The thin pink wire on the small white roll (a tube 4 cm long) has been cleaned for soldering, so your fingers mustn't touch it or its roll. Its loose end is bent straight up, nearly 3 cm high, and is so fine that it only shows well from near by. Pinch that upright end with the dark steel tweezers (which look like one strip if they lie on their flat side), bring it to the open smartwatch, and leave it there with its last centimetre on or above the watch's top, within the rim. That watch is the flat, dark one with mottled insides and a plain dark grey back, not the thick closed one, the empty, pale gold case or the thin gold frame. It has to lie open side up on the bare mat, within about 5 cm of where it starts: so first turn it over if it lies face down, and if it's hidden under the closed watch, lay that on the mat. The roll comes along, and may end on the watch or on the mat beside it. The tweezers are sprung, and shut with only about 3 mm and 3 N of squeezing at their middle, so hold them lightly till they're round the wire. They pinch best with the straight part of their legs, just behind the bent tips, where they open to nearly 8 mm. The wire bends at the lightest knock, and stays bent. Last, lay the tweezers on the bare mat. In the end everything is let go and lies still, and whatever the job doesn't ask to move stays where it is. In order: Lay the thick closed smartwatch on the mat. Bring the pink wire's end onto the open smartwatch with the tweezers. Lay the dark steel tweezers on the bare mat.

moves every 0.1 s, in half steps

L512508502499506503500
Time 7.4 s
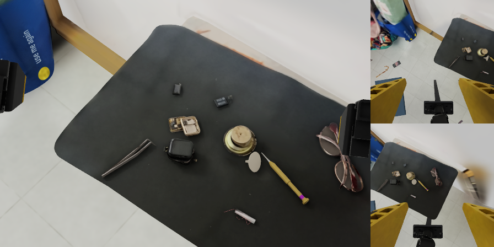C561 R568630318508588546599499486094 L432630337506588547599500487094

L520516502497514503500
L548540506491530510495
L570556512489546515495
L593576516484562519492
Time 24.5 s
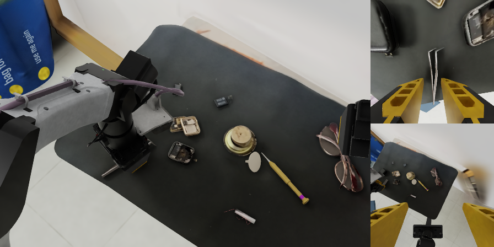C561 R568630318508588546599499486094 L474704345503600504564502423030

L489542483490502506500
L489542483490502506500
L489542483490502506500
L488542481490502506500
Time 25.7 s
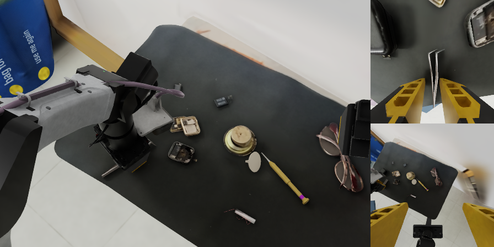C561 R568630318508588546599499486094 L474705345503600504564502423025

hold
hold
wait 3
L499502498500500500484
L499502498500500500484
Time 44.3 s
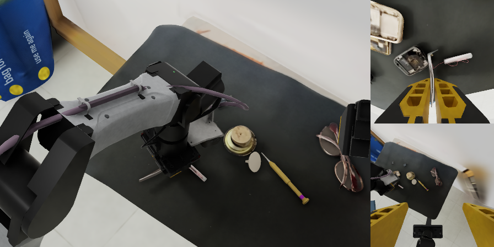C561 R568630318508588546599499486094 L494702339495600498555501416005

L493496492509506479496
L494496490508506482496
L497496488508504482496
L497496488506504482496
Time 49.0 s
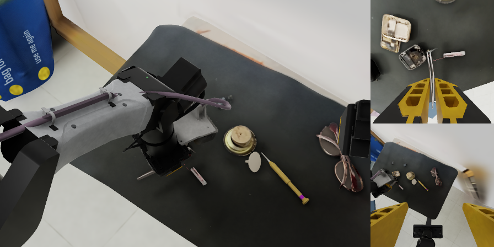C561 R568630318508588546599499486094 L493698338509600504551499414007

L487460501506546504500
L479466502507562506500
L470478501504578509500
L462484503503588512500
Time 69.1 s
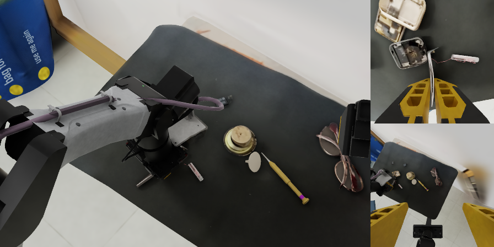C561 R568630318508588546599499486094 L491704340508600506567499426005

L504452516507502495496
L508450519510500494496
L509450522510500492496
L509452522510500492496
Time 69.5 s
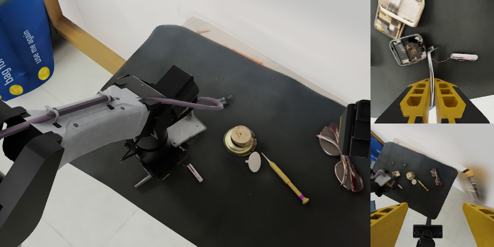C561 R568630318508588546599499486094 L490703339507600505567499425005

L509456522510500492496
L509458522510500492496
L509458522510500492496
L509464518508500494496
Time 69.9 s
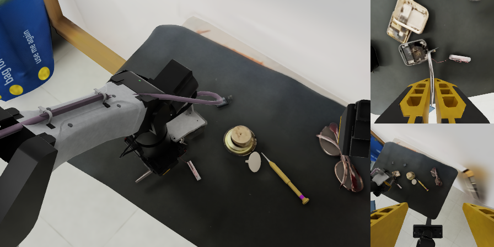C561 R568630318508588546599499486094 L490701340509599507567499426005

L506478510505500496496
L502494504
hold
hold
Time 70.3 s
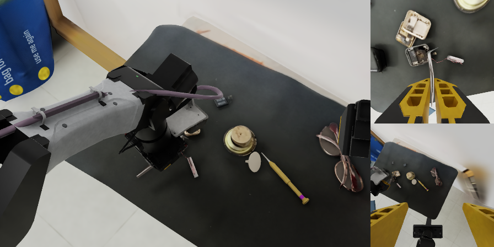C561 R568630318508588546599499486094 L491698342511599509567500425005

hold
hold
hold
hold
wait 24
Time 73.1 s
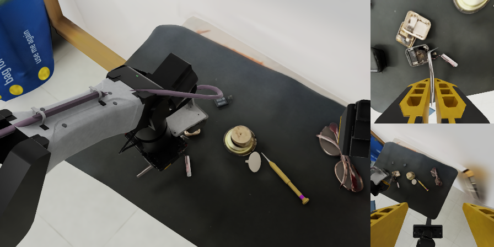C561 R568630318508588546599499486094 L491698342511599509567500425005

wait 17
L498500501
L495502504
L492502507
L489504509
L489502511
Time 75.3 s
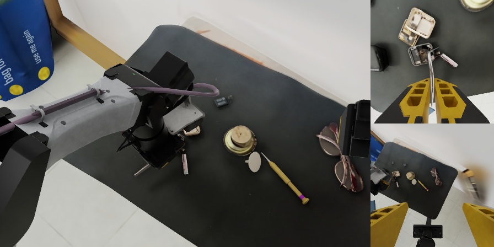C561 R568630318508588546599499486094 L490698343510599509568500426005

L489504511
L490504513
L493506509
L497508508
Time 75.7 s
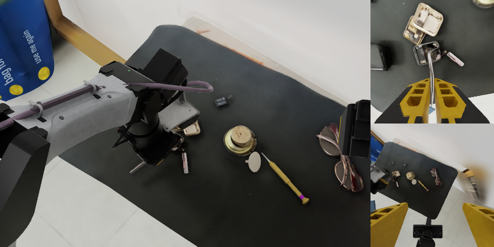C561 R568630318508588546599499486094 L487699344510599508568499427005

L500510504
L502512504
L502512504
L500514500
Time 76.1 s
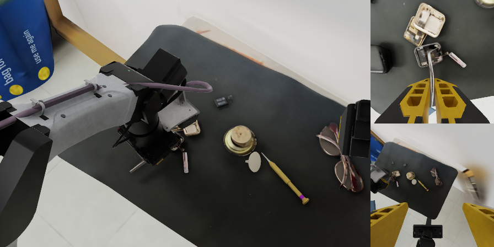C561 R568630318508588546599499486094 L488700345510599509567500426005

L499514498
L498514494
L497512493
L497510493
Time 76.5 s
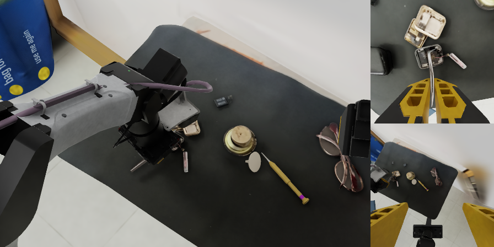C561 R568630318508588546599499486094 L488700346510599509567500426005

L497512493
L497512493
L496512491
L494510492
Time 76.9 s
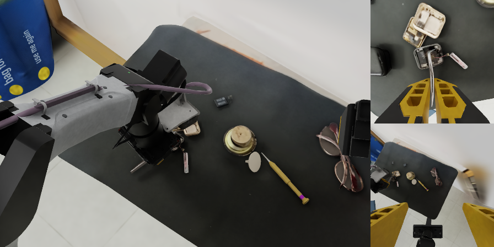C561 R568630318508588546599499486094 L488701345511599509567500426005

L498506494
hold
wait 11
L500502500
L500504500
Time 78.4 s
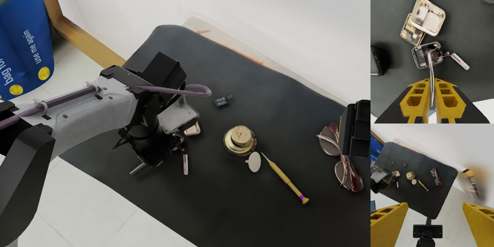C561 R568630318508588546599499486094 L487702345510599508567499426005

L500506500
L500506500
L500504500
hold
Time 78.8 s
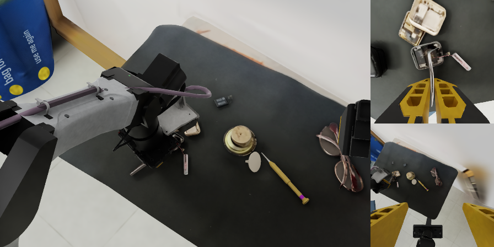C561 R568630318508588546599499486094 L487703345510599508567499426005

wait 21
L500500500500500500514
hold
hold
L500500500500500500491
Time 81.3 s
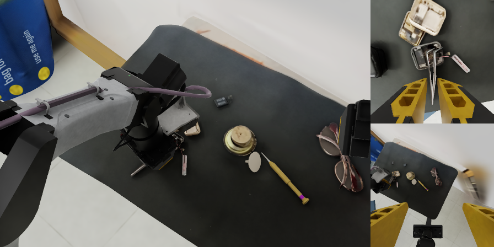C561 R568630318508588546599499486094 L487703345510599508567499426017

L500500500500500500491
hold
hold
hold
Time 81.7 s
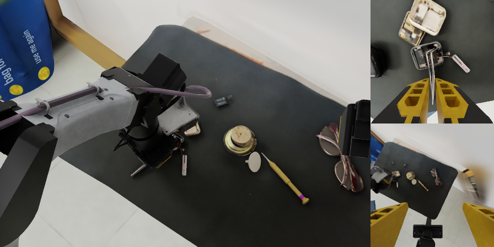C561 R568630318508588546599499486094 L487703345510599508567499426008

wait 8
L501498502
L502494504
L505488507
L506478508
L508468510
L508454514
L507444517504500498500
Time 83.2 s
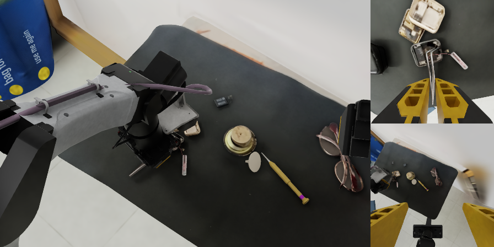C561 R568630318508588546599499486094 L487702344509599506567499426008

L489442522501500502500
L475440528500500504500
L451460533499502509500
L438480534496502512500
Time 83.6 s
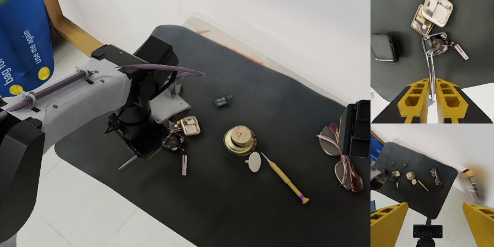C561 R568630318508588546599499486094 L483696345505600501568497427008

L439508529496504512500
L447526528499504509500
L462534522502506506500
L470538512502506506500
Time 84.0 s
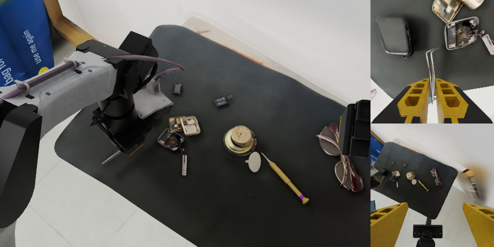C561 R568630318508588546599499486094 L474700349501600499568498427008

L479534502500506504500
L485528500498504505500
L490516502
L491510504
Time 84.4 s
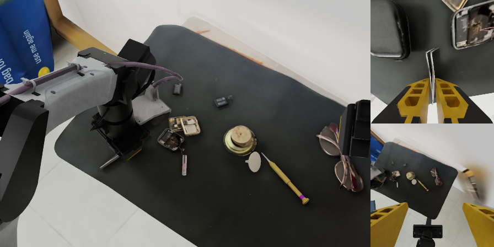C561 R568630318508588546599499486094 L473704349501600498567498426008

L490506502
L490504502
L492504501
L492504501
L492504501
L492504501
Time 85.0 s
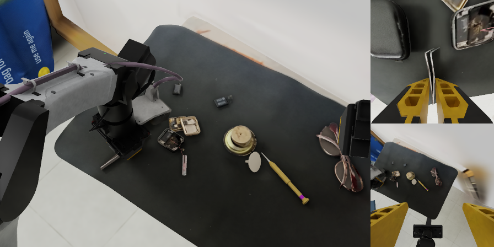C561 R568630318508588546599499486094 L473705349501600498567498425008

L494504500
L494504500
L496502500
L496502500
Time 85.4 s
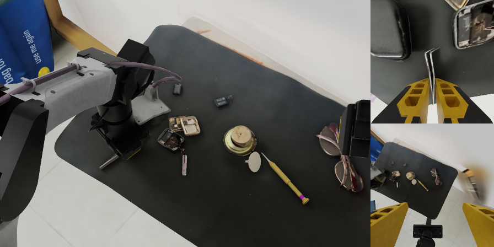C561 R568630318508588546599499486094 L472705349500600498566499425008

L497502499
hold
hold
hold
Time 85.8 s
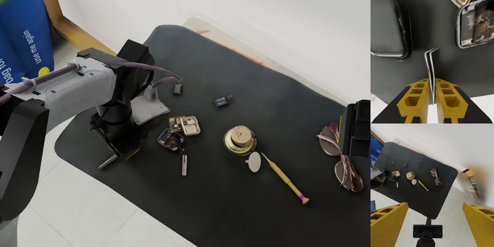C561 R568630318508588546599499486094 L472705349499600498567499425008

L501500497500500500516
L501500497500500500516
L500498500502500499508
hold
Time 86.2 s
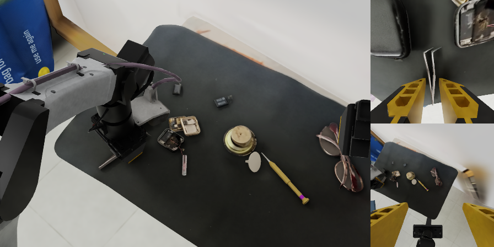C561 R568630318508588546599499486094 L472705349500600498567498425023

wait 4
L500492500
L500486500
L501468502
L501450502
L502426506
L511402521510500494500
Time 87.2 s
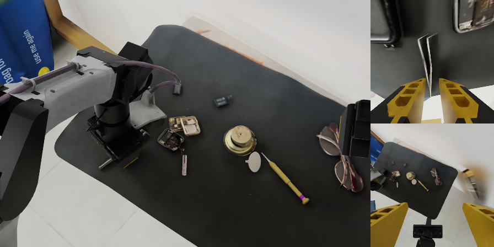C561 R568630318508588546599499486094 L470703345496600491567496426023

L517392532516500491500
L518390534520500490500
L516406528518500491500
L514422523516500491500
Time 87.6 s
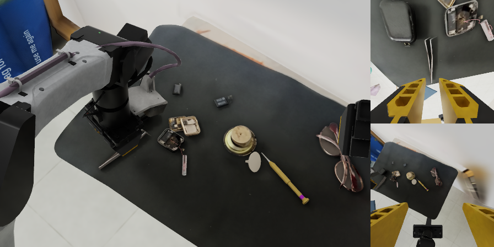C561 R568630318508588546599499486094 L470694347496600493567497426023

L513438521514500492500
L512448519514500492500
L512450519514500492500
L512452519514500492500
L512452519514500492500
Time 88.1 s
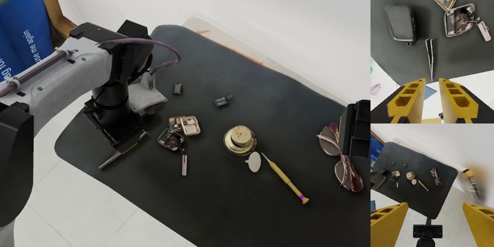C561 R568630318508588546599499486094 L470693347496600493567497426023

L512452519514500492500
L511458515512500493500
L507474508507500495500
L503490501
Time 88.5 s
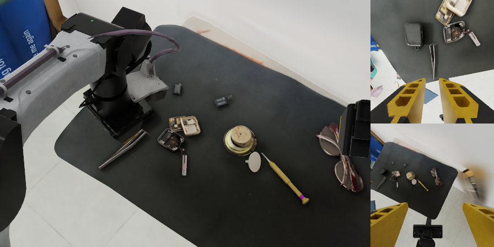C561 R568630318508588546599499486094 L472686350499600499567500425023

hold
hold
hold
hold
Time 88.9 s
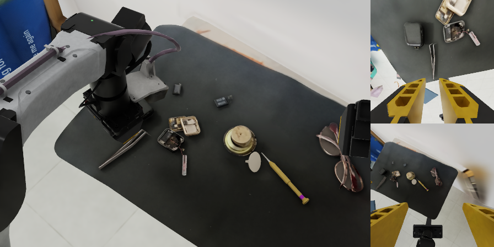C561 R568630318508588546599499486094 L472686350499600499567500425023

hold
hold
hold
hold
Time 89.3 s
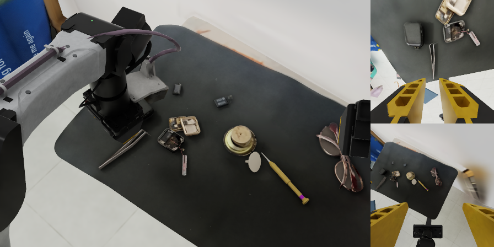C561 R568630318508588546599499486094 L472686350499600499567500425023

hold
hold
hold
hold
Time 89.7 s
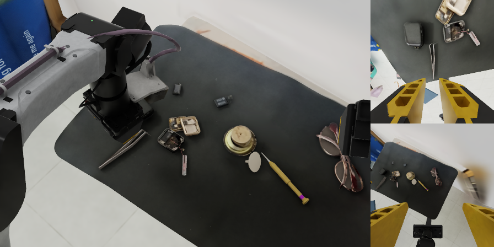C561 R568630318508588546599499486094 L472686350499600499567500425023

done
